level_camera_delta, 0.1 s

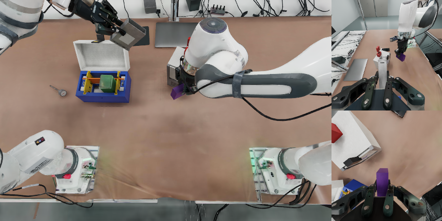R 56 682 326, -18 98 -6, 53 4 -85, 31. L -174 483 479, 71 71 0, -1 0 -100, 25. Camera 933, -2 95 31, 100 2 0

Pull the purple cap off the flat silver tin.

R521541490504495492469 L500500500500500500475
